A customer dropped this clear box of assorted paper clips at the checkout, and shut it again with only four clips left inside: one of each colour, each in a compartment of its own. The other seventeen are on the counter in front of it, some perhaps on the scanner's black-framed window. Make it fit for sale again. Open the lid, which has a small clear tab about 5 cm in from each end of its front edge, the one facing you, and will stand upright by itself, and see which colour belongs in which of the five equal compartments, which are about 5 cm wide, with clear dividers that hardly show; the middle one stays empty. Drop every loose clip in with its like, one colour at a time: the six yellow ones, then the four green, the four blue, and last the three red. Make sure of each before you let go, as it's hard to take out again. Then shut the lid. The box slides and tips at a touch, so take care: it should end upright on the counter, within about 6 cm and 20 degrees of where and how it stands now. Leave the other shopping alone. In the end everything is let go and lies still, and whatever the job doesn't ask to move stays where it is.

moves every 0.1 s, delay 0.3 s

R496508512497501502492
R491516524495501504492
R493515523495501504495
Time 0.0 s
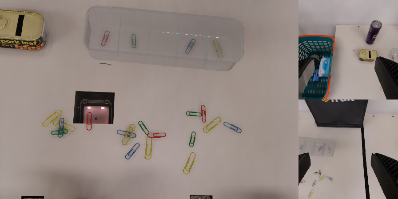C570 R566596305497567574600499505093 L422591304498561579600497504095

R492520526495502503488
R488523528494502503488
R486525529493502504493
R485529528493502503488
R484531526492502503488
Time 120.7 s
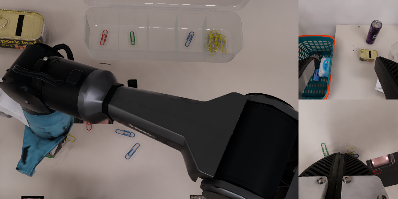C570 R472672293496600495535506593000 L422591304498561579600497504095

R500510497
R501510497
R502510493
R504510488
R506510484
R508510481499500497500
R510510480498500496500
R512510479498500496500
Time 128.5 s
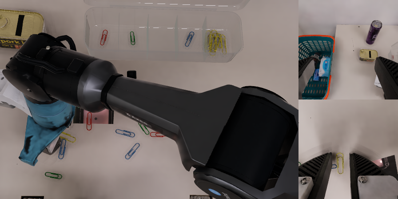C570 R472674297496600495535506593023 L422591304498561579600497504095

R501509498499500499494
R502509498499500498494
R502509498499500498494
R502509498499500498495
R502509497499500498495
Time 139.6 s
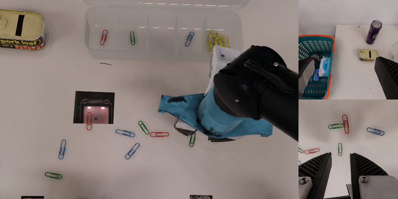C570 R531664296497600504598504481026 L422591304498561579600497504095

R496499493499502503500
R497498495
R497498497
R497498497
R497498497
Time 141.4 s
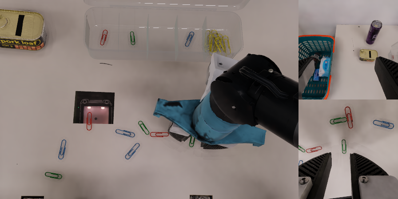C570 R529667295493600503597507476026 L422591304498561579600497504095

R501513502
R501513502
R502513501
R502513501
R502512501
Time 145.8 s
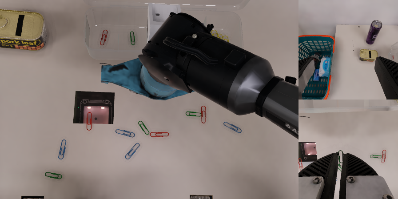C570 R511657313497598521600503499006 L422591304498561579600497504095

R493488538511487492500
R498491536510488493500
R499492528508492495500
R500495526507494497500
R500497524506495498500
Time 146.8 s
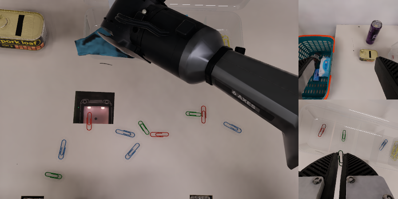C570 R502654333501592540596488525006 L422591304498561579600497504095

R500497516504497499500
R500496515504498499500
R500495512504498499500
R500493510503499499500
R500493508
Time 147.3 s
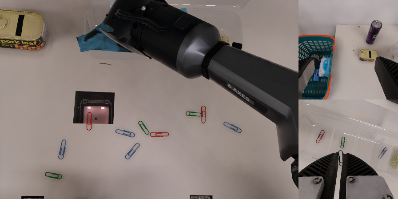C570 R502656337500591542595486528006 L422591304498561579600497504095

R500493507
R501493507
R501493507
R502495505
R502497503
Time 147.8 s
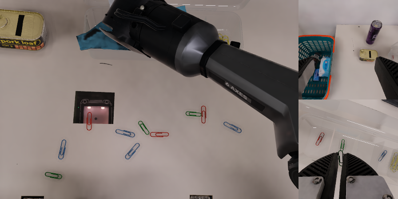C570 R502656338500590543595486529006 L422591304498561579600497504095

R502499501
hold
hold
hold
hold
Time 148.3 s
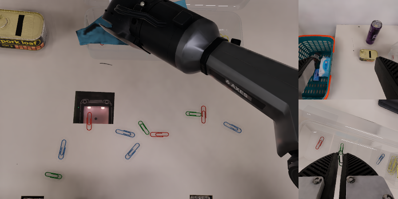C570 R502654340500589545595485529006 L422591304498561579600497504095

hold
R501511501
R501522503
R500526502
R500526501
R499516500500500502514
R498508500501500502506
R498503499
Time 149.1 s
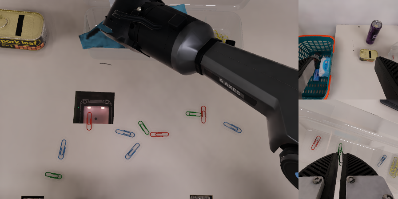C570 R503660341502589545594484529006 L422591304498561579600497504095

R498503499
R498503498
R498502498
R498502498
R499484494497494499500
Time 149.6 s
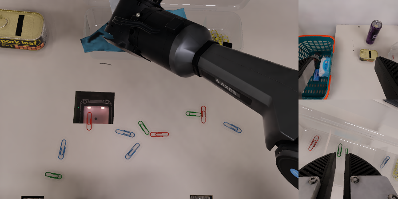C570 R503662341501589545594484529012 L422591304498561579600497504095

R499466490495488498500
R499465479493482497506
R500470471492479496506
R501484464491478496511
R502493459490477495508
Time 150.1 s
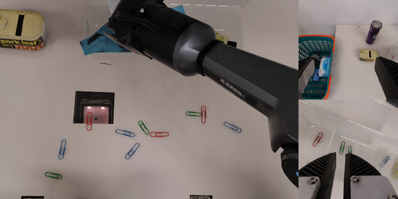C570 R502658339499591542591484537013 L422591304498561579600497504095

R509501461489477495507
R514505464489476495500
R521509470489476495500
R528510475490476495500
R531511477490476495500
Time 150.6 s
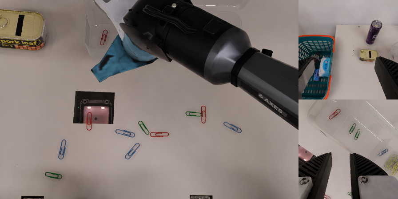C570 R504653327493595530575485564026 L422591304498561579600497504095

R531511478490476496500
R530511478490476496500
R530511478489476496500
R528510479490478496500
R524509480491480497500
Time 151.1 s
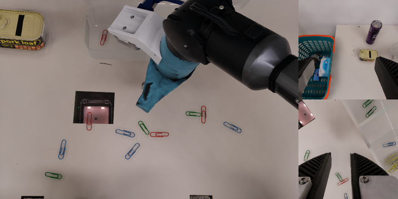C570 R516658318493599516549490587027 L422591304498561579600497504095

R519507483492484498500
R512503487495489499500
R509501489496492500500
R509501489496493500500
R509502490495493499500
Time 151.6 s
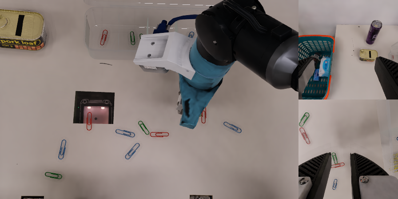C570 R527663313496600504523497597027 L422591304498561579600497504095

R508502490495493499500
R507501490495493500500
R508502490495494500500
R508502489495494500500
R505501490496496500500
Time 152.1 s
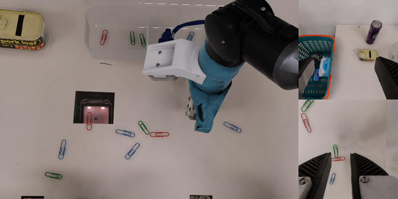C570 R530664311498600501515500599027 L422591304498561579600497504095

R503500492497497500500
R501499494
R500498494
R500498494
R500498495
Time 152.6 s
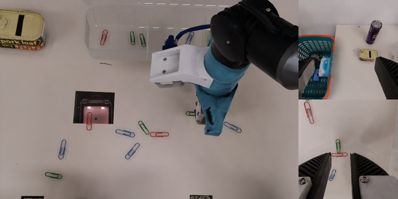C570 R533665310499600498508502600027 L422591304498561579600497504095

R500499495
R499499497
hold
hold
hold
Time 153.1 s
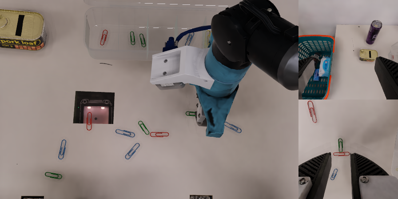C570 R533665309499600496507504600027 L422591304498561579600497504095

hold
R496507500
R492514499500498500500
R491519499
R491522500
R493519501501499500500
R495516501
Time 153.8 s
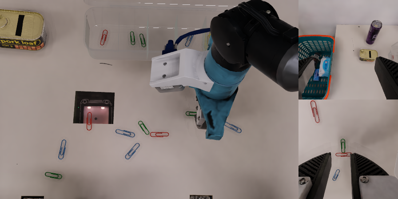C570 R533666308499600495506505600027 L422591304498561579600497504095

R496514502
R497513502
R498513502
R498513501
R498514501
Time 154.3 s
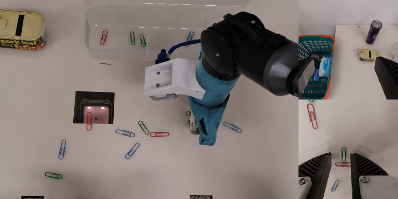C570 R531672307499600495504505600027 L422591304498561579600497504095

R498511501
R498510501
R498510501500500500495
R498510501500500500495
R498510501500500500494
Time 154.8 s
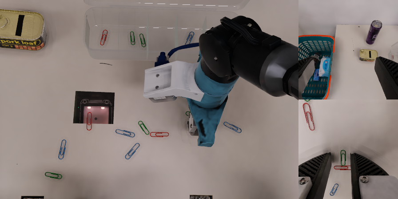C570 R531674307499600495504505600027 L422591304498561579600497504095

R499510499499500499494
R499509499499500499494
R499510500499500499494
R499510501499500499494
R499509501500500499494
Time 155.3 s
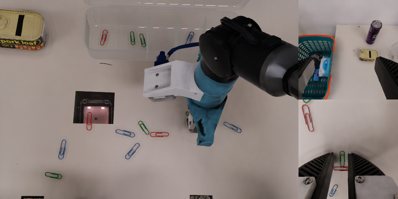C570 R531674307498600496505504600019 L422591304498561579600497504095

R499509502500500499495
R499510503500500499495
R499510503501500500495
R499510504501500500495
R499510505501500500495
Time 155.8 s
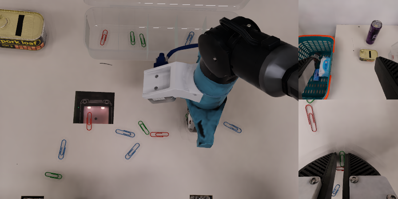C570 R531674306499600495504506600010 L422591304498561579600497504095

R499510505501500500495
R499510505501500500495
R499510505501500500507
R499510505
R499510505
R499510505
R499510505
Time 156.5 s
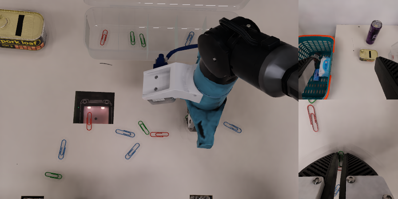C570 R531674306499600494504506600006 L422591304498561579600497504095

R499510504
R499510504
R499510505
R499498505
R498486505
R493476508503505500500
R487468512505510501500
R480471516508516503500
R475476518510519503500
R473480519511521504500
R471481521511522504500
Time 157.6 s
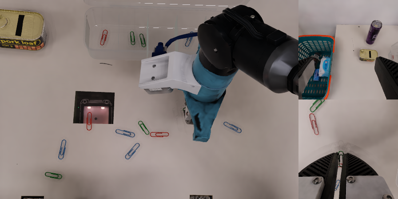C570 R528667308497600497510503599006 L422591304498561579600497504095

R470481522512522504500
R468481525513522505500
R468483525513522505500
R468484525512522505500
R469485525512522505500
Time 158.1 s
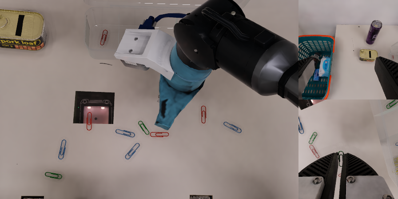C570 R519660312494600508535494593006 L422591304498561579600497504095

R471485526512523505500
R476488531512523505500
R481490535512522505500
R489494537512521505500
R493497537511519504500
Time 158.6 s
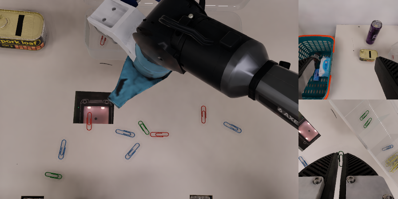C570 R507654320494597525562484577006 L422591304498561579600497504095

R494498531509515504500
R494501528508510503500
R494503525506507503500
R495503523506506503500
R495503520505505502500
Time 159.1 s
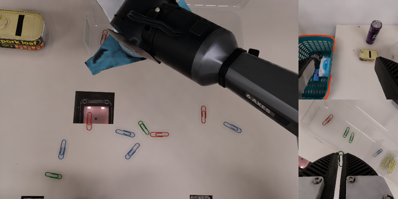C570 R504652331499592538582479553006 L422591304498561579600497504095

R495502518505504502500
R494502518504503502500
R495501517504503502500
R495501517504503502500
R495500515504502502500
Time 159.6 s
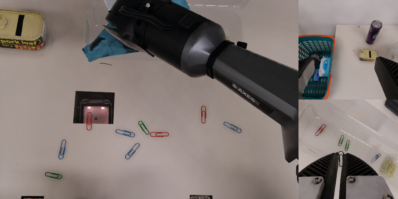C570 R503654337501591541586478546006 L422591304498561579600497504095

R495500512504501502500
R495499510504500502500
R495499509503500501500
R495499508
R496500507
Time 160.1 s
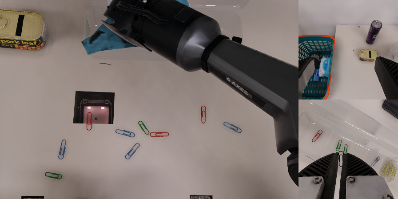C570 R503655340501590543588479542006 L422591304498561579600497504095

R497499506
R497499504
R498499503
R498499501
hold
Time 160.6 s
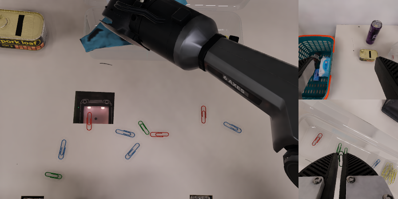C570 R502655341501590544588478542006 L422591304498561579600497504095

hold
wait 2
R500510501
R500520503
R501523503
R503523501
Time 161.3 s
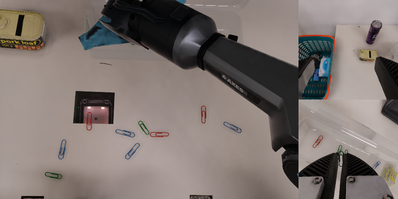C570 R502655342501589545588478542006 L422591304498561579600497504095

R504515499499500500514
R504508499500500500506
R503504499
R504503498
R504503498
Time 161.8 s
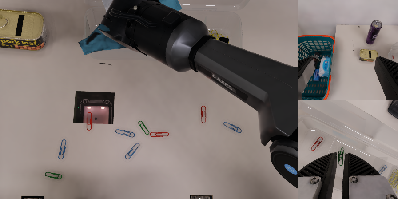C570 R501661343500589545588479542013 L422591304498561579600497504095

R504503498
R503501498
R501484492497500500500
R500467485495499500500
R500467472492498501500
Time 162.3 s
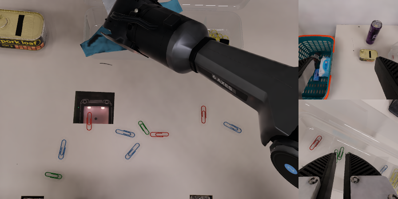C570 R502662343500589545588478542012 L422591304498561579600497504095

R499474461490497502500
R498485455488497502500
R500498451487496501500
R504507450485496500500
R506512450485496500500
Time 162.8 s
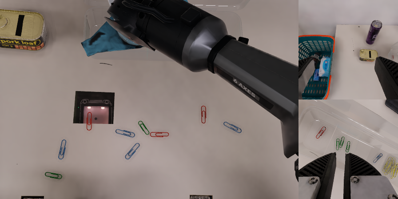C570 R503653336499592539588483544012 L422591304498561579600497504095

R507515451484496501500
R508517452484495501500
R508517456485495501500
R506512467489496501500
R505509472491497501500
